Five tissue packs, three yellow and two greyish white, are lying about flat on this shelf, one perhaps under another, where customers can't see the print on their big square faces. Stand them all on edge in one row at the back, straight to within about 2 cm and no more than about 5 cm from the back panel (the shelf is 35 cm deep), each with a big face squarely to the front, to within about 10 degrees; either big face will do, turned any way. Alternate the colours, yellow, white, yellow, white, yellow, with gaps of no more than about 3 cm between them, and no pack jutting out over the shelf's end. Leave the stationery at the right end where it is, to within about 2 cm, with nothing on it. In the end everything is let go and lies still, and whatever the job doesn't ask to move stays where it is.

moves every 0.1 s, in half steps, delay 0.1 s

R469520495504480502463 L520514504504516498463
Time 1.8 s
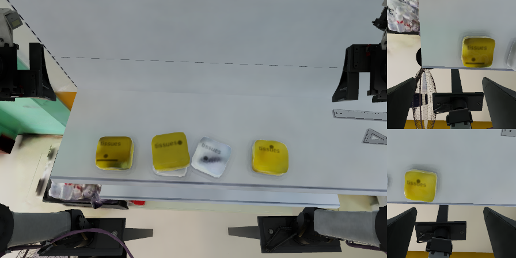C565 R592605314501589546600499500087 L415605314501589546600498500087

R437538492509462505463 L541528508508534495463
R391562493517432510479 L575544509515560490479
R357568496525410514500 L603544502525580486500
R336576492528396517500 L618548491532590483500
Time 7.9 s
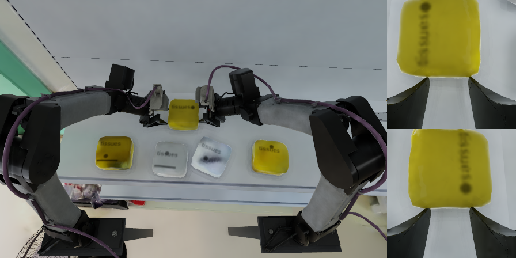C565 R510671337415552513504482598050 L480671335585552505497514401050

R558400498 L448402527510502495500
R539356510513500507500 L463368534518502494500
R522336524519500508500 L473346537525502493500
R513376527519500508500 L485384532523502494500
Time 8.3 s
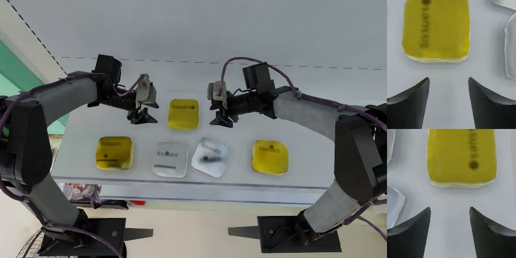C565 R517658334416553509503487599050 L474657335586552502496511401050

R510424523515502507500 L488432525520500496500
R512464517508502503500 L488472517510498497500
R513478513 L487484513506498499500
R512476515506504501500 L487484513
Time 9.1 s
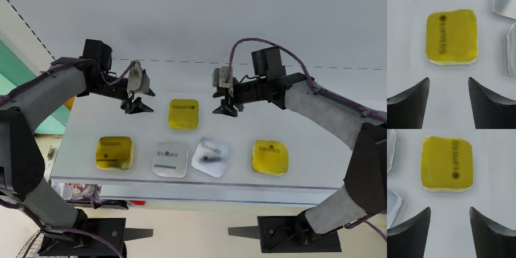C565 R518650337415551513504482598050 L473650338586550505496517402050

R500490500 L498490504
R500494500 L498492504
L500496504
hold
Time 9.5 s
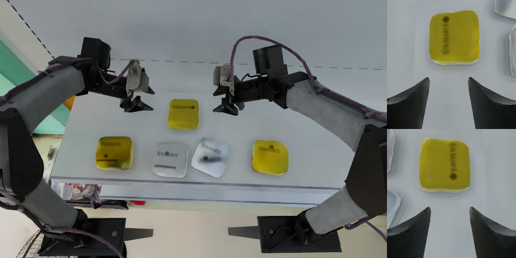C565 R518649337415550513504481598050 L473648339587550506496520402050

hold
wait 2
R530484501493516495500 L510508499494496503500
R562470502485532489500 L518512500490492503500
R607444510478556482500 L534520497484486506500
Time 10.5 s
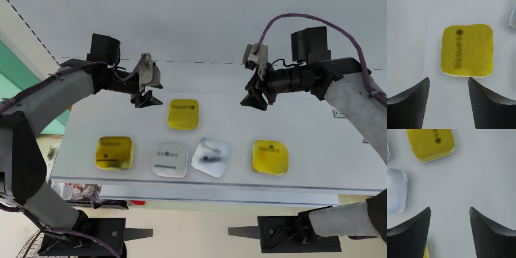C565 R542634335430564532539497592050 L481647343586549513504520402050

R655436479466598477500 L548542473464466505500
R651434465468600479500 L548538473464466501500
R648430455472602481500 L546534473464466500500
R643428442474604480500 L539534472466470499500
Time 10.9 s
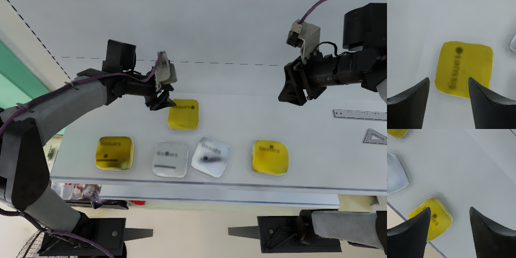C565 R568619326460579546581506558050 L491648342585548521519510402050

R640428434476604480500 L534532473470472501500
R621438442480594482500 L518530476476480502500
R606450452484584483500 L504530480482486506500
R568478475489556487500 L496530484488490505500
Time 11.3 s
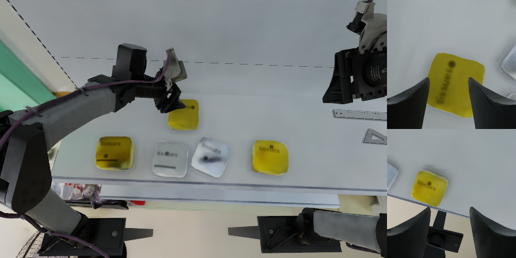C565 R585607315487586549598504520050 L496649341584548524527501404050

R542500496493534491500 L496530484491494507500
R523514506491520495500 L498530484493496507500
R517516506492514497500 L498528484493496507500
R515516507492510497500 L498524484493498507500
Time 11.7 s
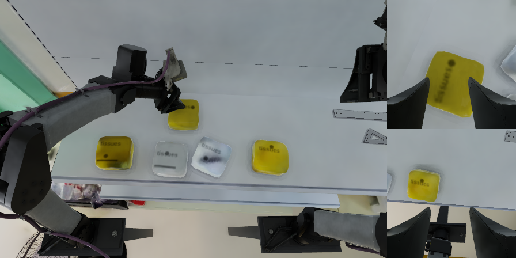C565 R590603313497587550600501504050 L495650340583550525530499404050

R513516509492508497500 L499516490
R511514507494506497500 L500508496
R507510505496504498500 L500504498
R504506502 L502504498
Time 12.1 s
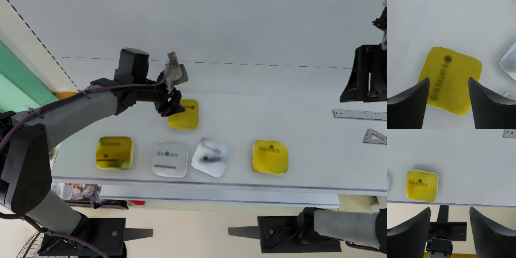C565 R591605313499588547600500501050 L495652339582551525530498405050

hold
hold
R498504502
hold
R498504502
R498504502
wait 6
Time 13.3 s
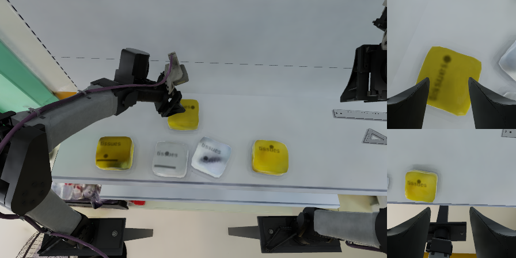C565 R591605314500588547600500500050 L495652339582552525530498405050

hold
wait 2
L500540500
L502580498
L493622489
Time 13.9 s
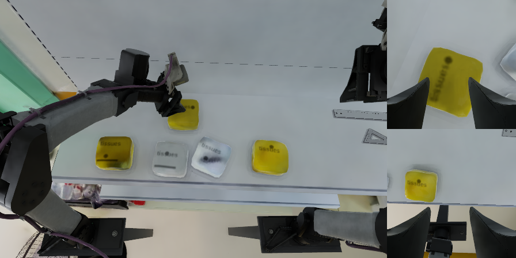C565 R591605314500588547600500500050 L496654340583549527530501405050

L482652478488500505500
L495594511494500503500
L504550544494496505500
L510550565491494507500
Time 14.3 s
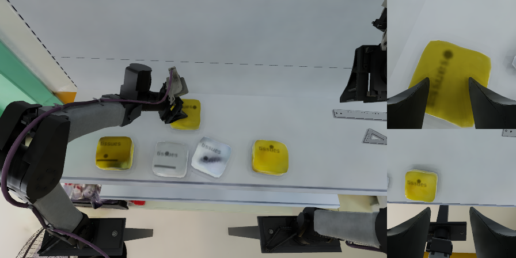C565 R591605314500588547600500500050 L498663341586545525527502404050

L514552581493492509500
L509558571493490511500
L502558560493490511500
L501498536493490511500
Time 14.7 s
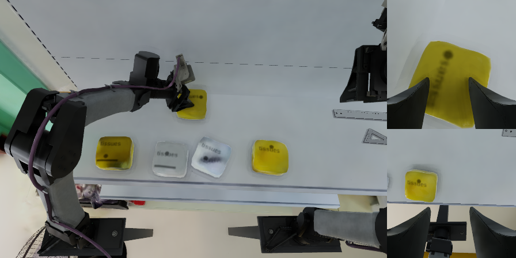C565 R591605314500588547600500500050 L503662352587543524526502403050

L504436522495490511500
L501418506504492516500
L504404496514496517500
L510408457526506538500
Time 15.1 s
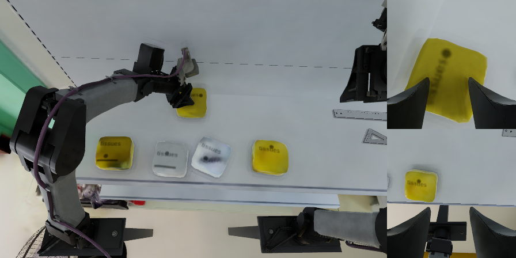C565 R591605314500588547600500500050 L502660350581554522529495404050

L513416426536516559500
L513448404543524574500
L507476405548526580500
L487534451538514559500
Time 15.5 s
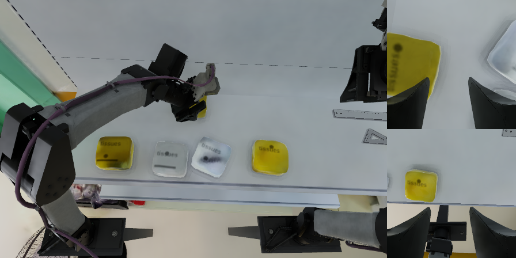C565 R591605314500588547600500500050 L506655327559580514513508401050

L474578497526504538500
L460586522514494521500
L466578525506494516500
L478562546505494510500
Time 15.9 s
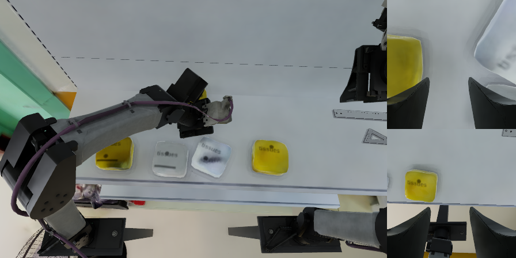C565 R591605314500588547600500500050 L506664324549585520507519402050

L483550568505496506500
L482532560504496504500
L491510547506498501500
L503490536510500497500
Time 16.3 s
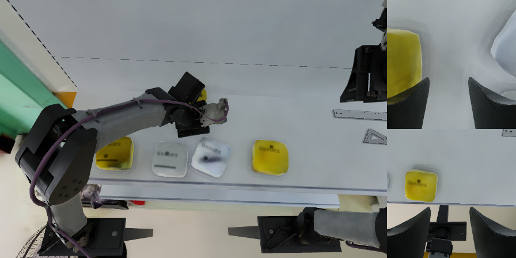C565 R591605314500588547600500500050 L503673328545587519508518402050

L505488532510500497500
L503490528508498497500
L503492528506498497500
L500494524506498497500
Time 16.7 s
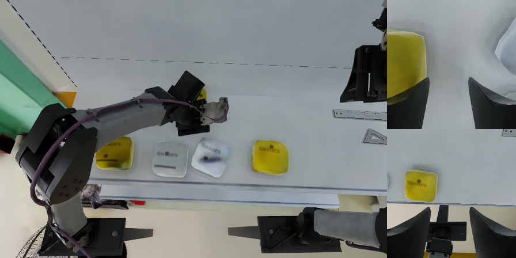C565 R591605314500588547600500500050 L504671330547586521507520402050

L498498518
L495504507
L498504502
hold
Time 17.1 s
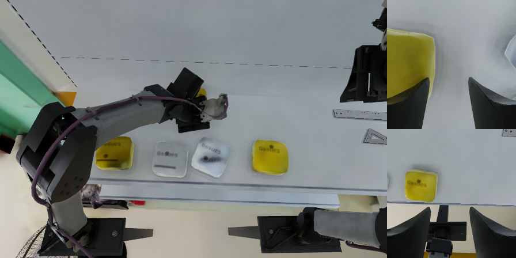C565 R591605314500588547600500500050 L504671332547585523508522403050

hold
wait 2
L492486543
L484474586500498502500
L483456574496502500500
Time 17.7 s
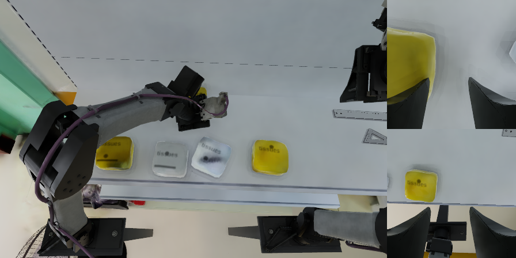C565 R591605314500588547600500500050 L503670335546586521508520402050

L487440548498504500500
L486426540504504498500
L486424538508504497500
L484432540510502497500
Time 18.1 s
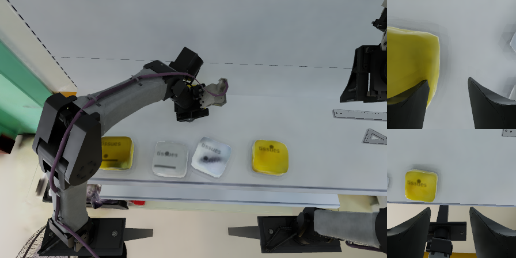C565 R591605314500588547600500500050 L502663336546588510505509401049

L482440540512502499500
L482452542514500499500
L484464542516500500500
L488480537516498500500
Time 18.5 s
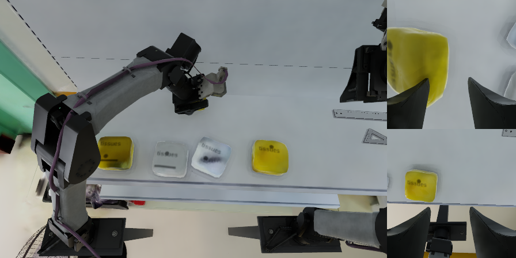C565 R591605314500588547600500500050 L502656339548587512505511401049

L488490537516496502500
L491506535517492504500
L491518535517492504500
L489526533517488506500
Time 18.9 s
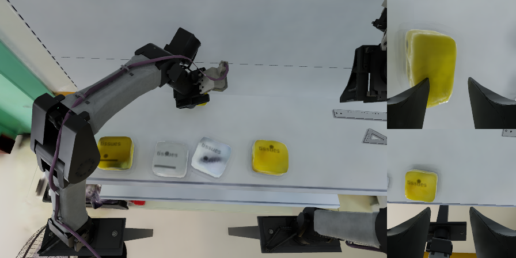C565 R591605314500588547600500500050 L504653346550584522507522403049

L486536521511486509500
L488540517509488509500
L492540517507486507500
L494496503501490506500
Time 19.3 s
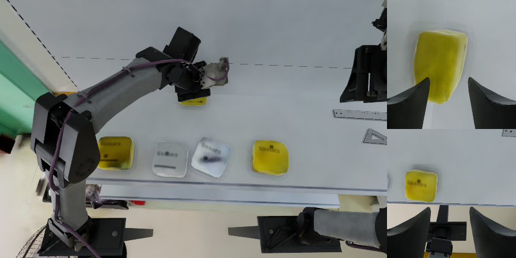C565 R591605314500588547600500500050 L504654354548580535512534407049

L495452488495492507500
L503422490496496502500
L514406499
L512446495
